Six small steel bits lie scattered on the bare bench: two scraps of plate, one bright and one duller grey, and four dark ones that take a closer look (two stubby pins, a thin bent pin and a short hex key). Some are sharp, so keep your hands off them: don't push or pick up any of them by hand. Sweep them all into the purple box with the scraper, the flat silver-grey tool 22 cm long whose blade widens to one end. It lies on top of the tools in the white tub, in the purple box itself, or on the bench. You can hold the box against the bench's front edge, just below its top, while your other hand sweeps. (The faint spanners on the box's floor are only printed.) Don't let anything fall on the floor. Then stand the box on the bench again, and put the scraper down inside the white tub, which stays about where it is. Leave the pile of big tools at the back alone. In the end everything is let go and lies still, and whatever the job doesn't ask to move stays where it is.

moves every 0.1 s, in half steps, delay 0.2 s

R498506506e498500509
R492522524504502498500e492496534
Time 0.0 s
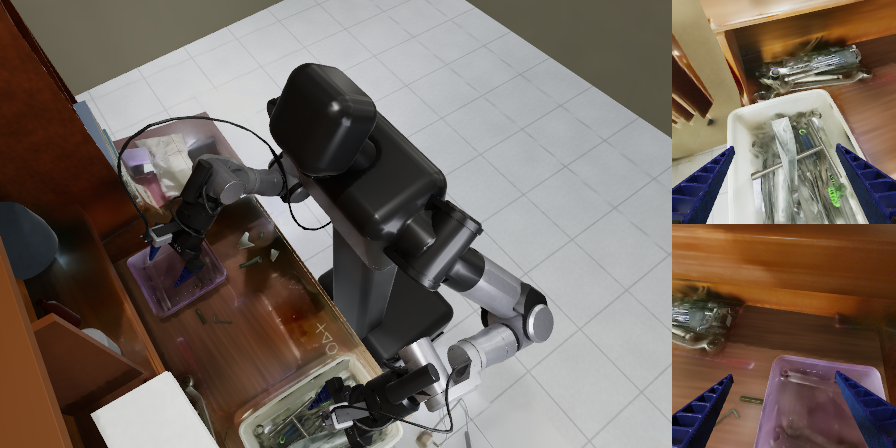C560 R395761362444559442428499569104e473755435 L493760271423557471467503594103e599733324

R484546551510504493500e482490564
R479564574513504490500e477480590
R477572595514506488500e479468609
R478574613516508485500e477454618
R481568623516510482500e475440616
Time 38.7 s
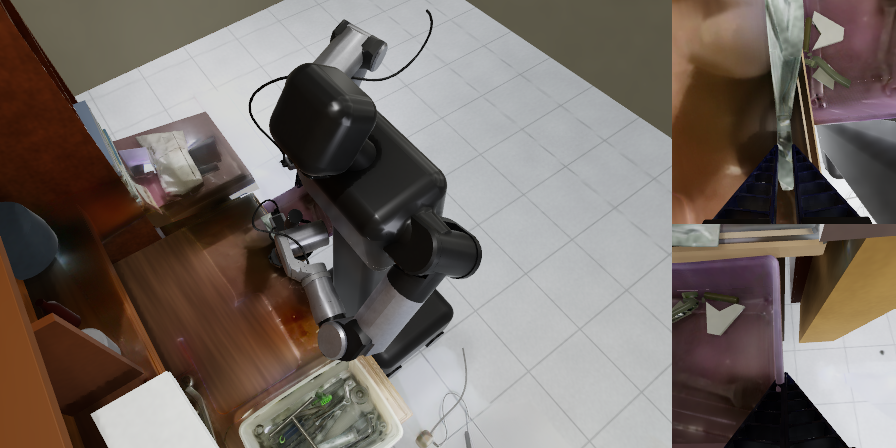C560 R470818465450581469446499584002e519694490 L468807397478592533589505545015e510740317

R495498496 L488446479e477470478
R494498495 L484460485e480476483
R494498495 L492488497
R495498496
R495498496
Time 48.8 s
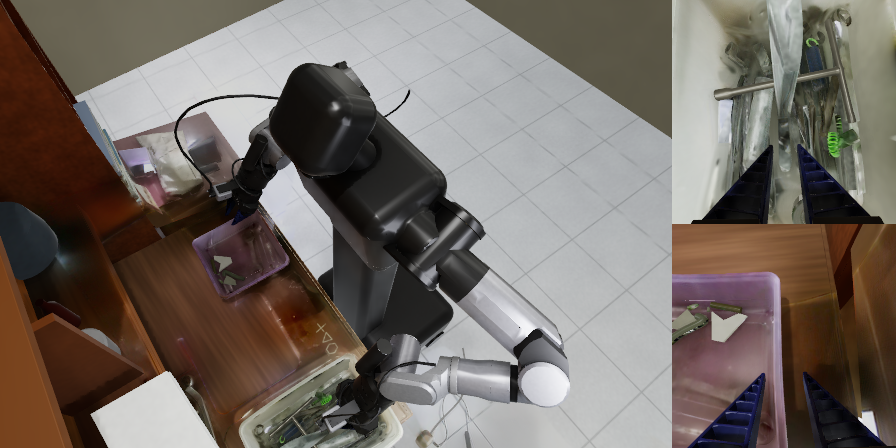C560 R422792420444574464446499584040e510723484 L504789280456587476449498586026e593703290

R494488498 L495482496e498494499
Le505510504
hold
hold
hold
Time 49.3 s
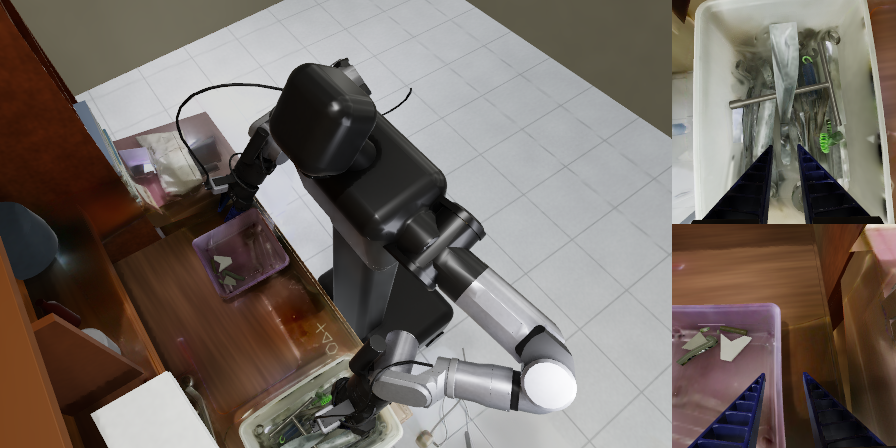C560 R420787419441571462446500584040e511722484 L503782280458587476450500587026e590694286

hold
hold
hold
hold
hold
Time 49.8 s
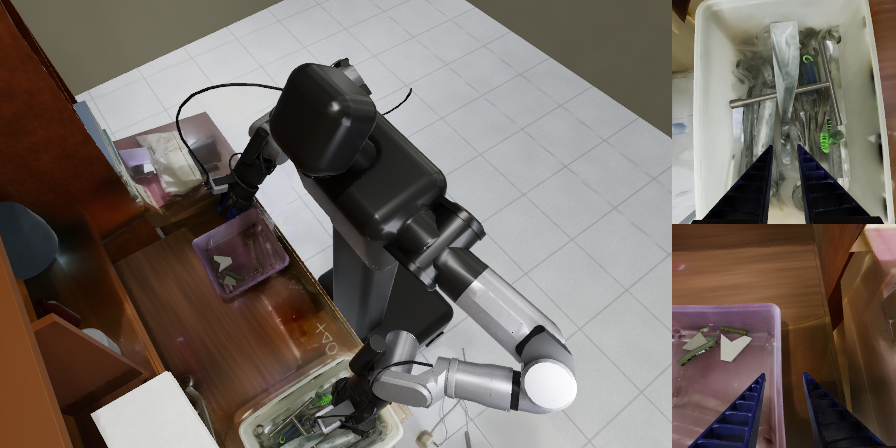C560 R420787419440571462446500584040e511722484 L503782280458588476450500587026e590694286

hold
hold
hold
hold
hold
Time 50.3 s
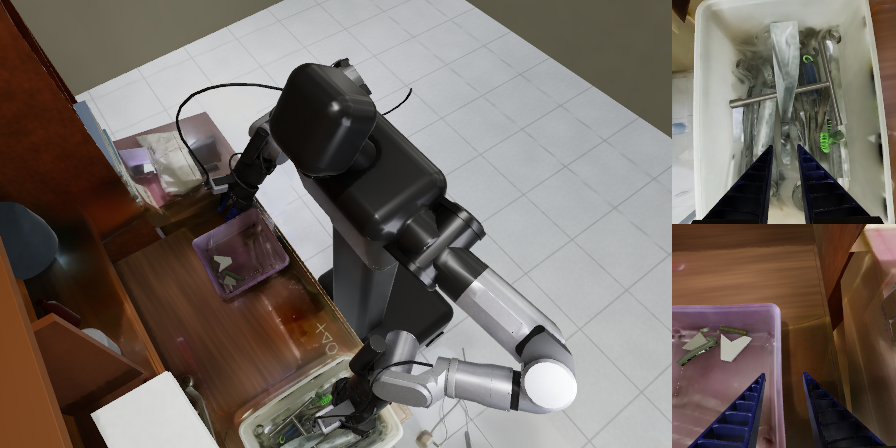C560 R420787419440571462446500584040e511722484 L503782280458588476450500587026e591694286

hold
hold
hold
hold
hold
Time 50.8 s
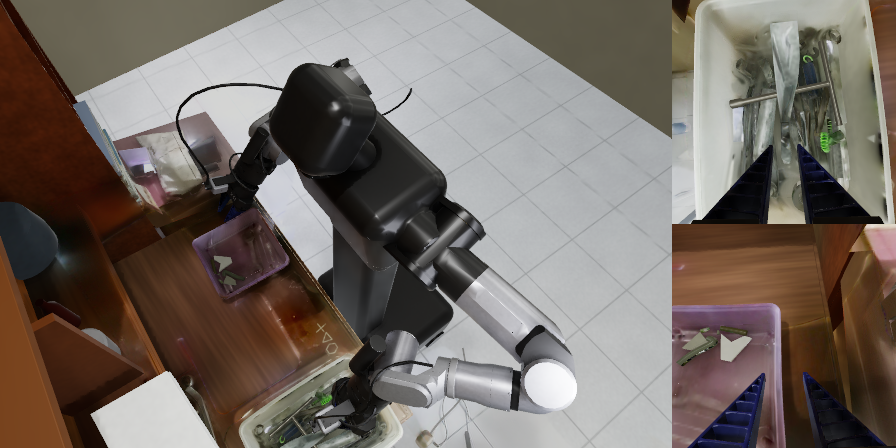C560 R420787419440571462446500584040e511722484 L503782280458588476450500587026e591694286

done
